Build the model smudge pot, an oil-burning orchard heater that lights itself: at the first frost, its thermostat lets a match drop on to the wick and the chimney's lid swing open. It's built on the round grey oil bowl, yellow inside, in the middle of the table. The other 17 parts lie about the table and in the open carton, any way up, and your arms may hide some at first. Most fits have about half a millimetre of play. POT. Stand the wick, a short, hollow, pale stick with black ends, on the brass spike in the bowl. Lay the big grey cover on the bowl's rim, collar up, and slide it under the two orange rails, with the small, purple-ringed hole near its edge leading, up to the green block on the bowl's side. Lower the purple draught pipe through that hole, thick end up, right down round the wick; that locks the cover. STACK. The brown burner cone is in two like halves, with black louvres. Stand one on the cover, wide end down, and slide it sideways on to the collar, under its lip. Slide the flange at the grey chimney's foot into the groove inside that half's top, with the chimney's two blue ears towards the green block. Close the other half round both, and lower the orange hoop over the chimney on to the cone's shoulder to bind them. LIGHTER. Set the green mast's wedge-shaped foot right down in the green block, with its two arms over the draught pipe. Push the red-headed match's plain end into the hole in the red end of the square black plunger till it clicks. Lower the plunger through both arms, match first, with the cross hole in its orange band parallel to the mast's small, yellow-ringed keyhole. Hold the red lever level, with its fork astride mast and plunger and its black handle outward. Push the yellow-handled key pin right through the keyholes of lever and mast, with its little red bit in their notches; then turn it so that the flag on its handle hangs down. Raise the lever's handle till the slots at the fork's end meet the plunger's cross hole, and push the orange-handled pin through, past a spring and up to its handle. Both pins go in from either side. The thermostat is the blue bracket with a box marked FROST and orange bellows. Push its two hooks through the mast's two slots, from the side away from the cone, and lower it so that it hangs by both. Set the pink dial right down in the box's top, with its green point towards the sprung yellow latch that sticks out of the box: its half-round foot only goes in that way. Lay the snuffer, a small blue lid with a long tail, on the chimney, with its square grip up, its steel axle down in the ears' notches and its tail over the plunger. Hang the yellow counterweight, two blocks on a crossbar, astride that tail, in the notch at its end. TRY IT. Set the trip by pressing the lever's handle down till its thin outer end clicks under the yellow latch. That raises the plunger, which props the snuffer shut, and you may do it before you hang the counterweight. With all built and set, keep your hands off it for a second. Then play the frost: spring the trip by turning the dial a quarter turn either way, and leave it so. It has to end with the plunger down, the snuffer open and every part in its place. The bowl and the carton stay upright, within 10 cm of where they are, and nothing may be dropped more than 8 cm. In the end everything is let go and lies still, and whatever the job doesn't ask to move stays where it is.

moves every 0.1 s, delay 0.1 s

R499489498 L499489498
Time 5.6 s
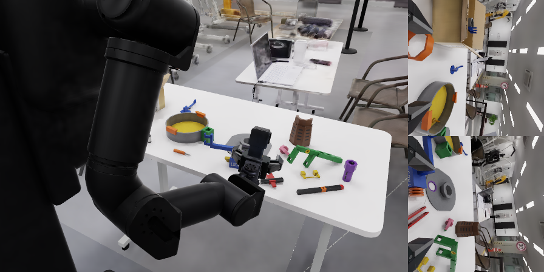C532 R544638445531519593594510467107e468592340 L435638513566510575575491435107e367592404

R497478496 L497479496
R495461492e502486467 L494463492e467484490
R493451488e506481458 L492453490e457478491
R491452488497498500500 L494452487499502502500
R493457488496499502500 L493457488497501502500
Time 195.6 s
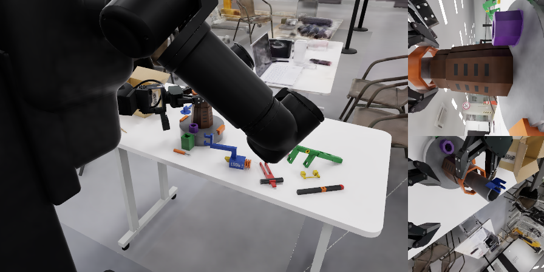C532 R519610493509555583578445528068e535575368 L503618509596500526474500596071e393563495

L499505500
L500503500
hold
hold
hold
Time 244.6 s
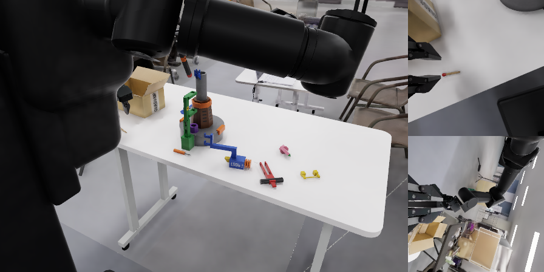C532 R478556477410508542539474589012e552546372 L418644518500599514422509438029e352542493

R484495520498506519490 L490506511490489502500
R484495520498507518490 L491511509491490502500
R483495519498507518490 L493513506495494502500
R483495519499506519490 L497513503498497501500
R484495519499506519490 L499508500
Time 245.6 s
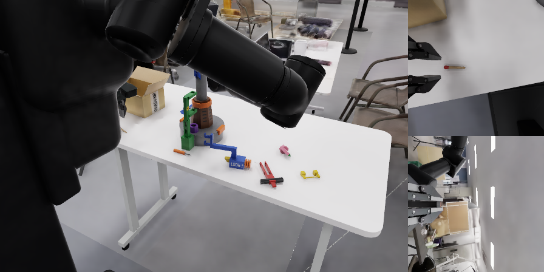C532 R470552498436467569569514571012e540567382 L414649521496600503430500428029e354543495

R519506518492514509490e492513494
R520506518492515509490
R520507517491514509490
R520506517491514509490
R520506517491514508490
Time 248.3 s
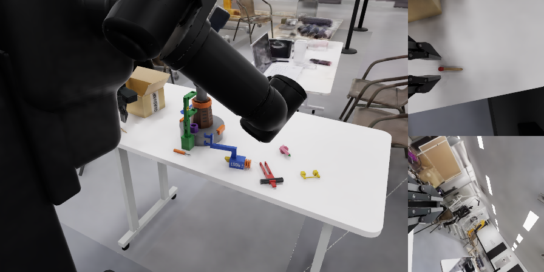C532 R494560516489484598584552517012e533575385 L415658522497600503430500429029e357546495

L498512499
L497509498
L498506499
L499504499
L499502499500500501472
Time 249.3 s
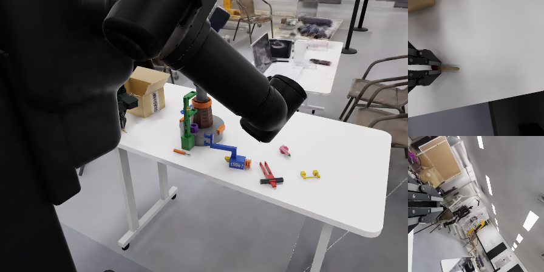C532 R494560516489484598584552517012e533575385 L414662522497600503430500429009e359548495

L499497500
L500493500
L500485500
L501479502
L501485503
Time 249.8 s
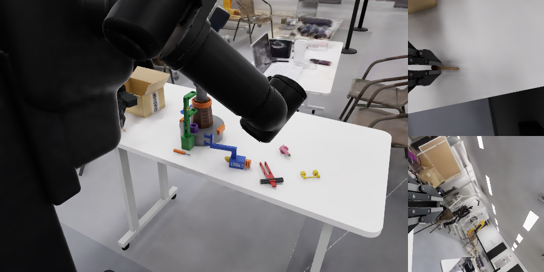C532 R494560516489484598584552517012e533575385 L414657521496600502430499429009e358547495

L501493503
L500498502
L500498501
L500498502
L500498502
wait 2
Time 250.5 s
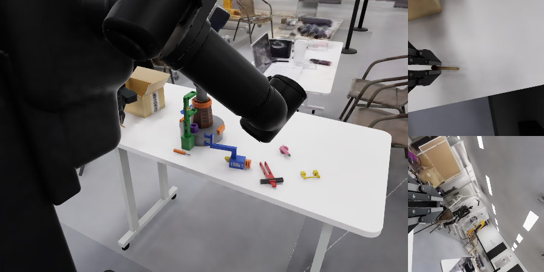C532 R494560516489484598584552517012e533575385 L414656522496600503430499429009e355544495

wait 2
L492495505500497500492
L483489509500494499492
L475484514500491499492
L473482516500491499492
L472481517501491500492
L483488510501494500492
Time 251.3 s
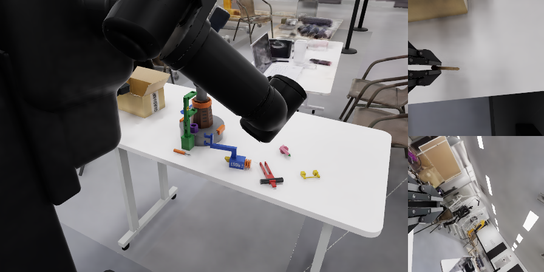C532 R494560516489484598584552517012e533575385 L402648528496600502440500420009e348540492

L483488510500494499492
L478485512500492499492
L471482518501490500492
L482488511501494500492
L478483514500492499492
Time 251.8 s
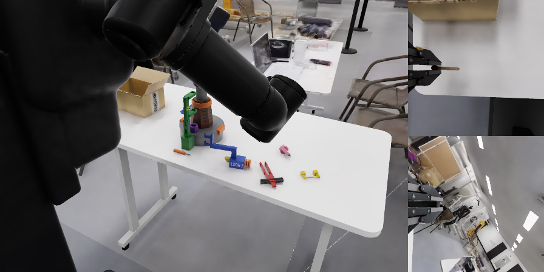C532 R494560516489484598584552517012e533575385 L391642534496600503450501413009e341536487

L470476518499488498492
L476465518499486495492
L492460509498488491492
L512453501496490487492
L522450496495490485492
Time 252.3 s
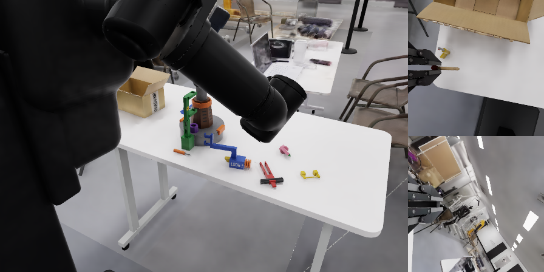C532 R494560516489484598584552517012e533575385 L385626537508600496469499405009e334531481

L528448495495491484492
L527448493494491484492
L528447493494491484492
L528447494495491484492
L528450494495491484492
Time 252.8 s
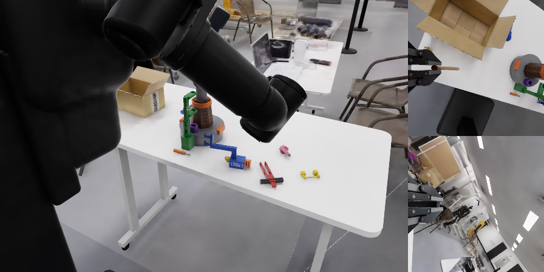C532 R494560516489484598584552517012e533575385 L399600532537592488484493401009e329527476

L528453493495492484492
L532471494496496487492
L535488495497499489492
L527498495498500493492
L524506496498501494492
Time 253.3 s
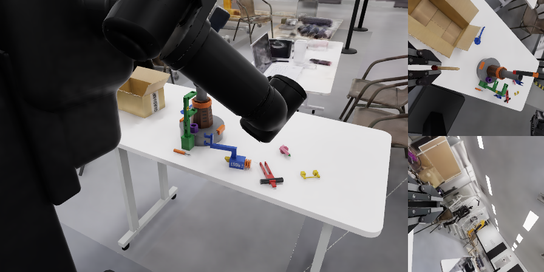C532 R494560516489484598584552517012e533575385 L415587529557581484490488401009e329527476

L530512496498502493492
L533517494497503493492
L520512495498502497492
L519513496498502497492
L528514496498502494492
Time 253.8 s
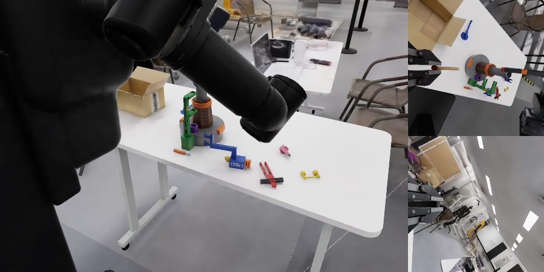C532 R494560516489484598584552517012e533575385 L428591527564574480485488402009e334528482

L533519493497503494492
L520514495498502497492
L520513495498502496492
L527514495498502494492
L532519493497503494492
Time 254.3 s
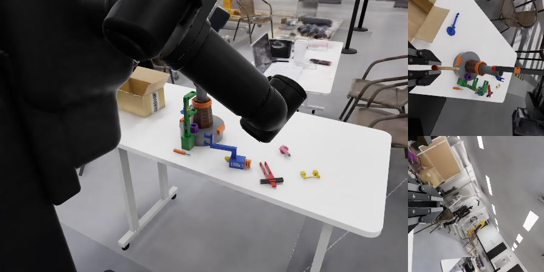C532 R494560516489484598584552517012e533575385 L442597525571566475479487403009e341530488

L520514495498502497492
L521514495498502496492e518502513
L528514496498503494492e523504515
L529516495498503495492
L520511497498501497492
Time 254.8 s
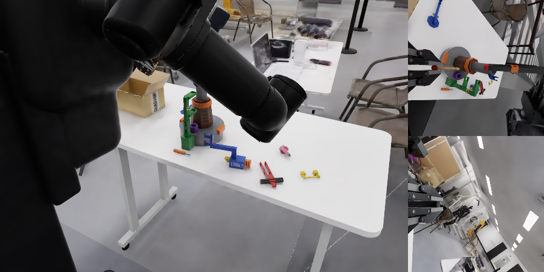C532 R494560516489484598584552517012e533575385 L456604522576558469473486405009e351533495

L516509496498501498492
L517504497499501497492
L517502497499501497492
L513501498
L511501499500501499492
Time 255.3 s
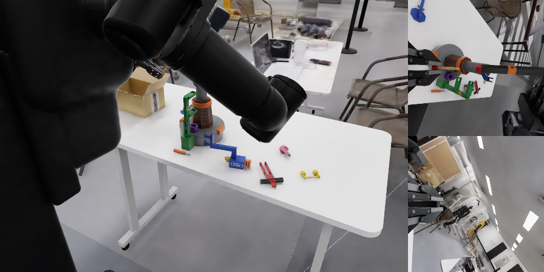C532 R494560516489484598584552517012e533575385 L463605521577554467470485406009e356535497

L508501499
L509497499499500499492
L511492499
L508494500
L504496500
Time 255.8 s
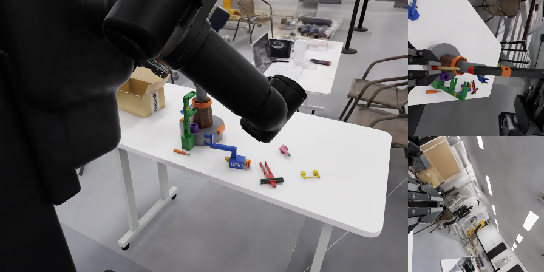C532 R494560516489484598584552517012e533575385 L467603520577554466470485406009e359535498

hold
hold
L502499499501500499492
L504498499
L503499499
hold
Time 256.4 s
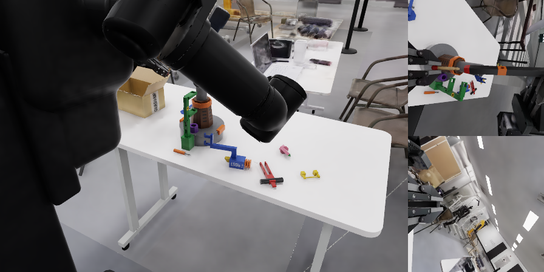C532 R494560516489484598584552517012e533575385 L468603520578553467469486406009e359535499

hold
hold
L500500499501501502492
L500500499502501505492
L501499500502501503492
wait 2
